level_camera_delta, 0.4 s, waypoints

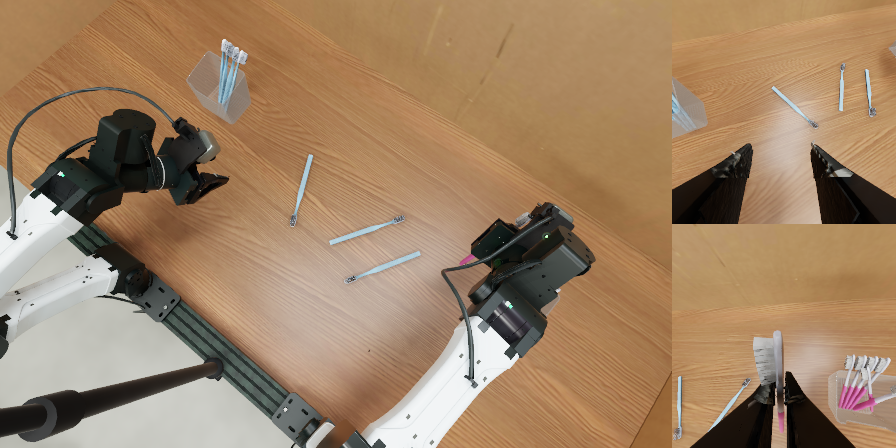R 292 678 168, 29 70 65, 81 18 -56, 5. L -216 728 297, 64 69 34, 51 -5 -86, 53. Camera 946, 1 97 26, 100 -1 0

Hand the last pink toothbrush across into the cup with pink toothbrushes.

R566491445501514477495 L485500507503498505501
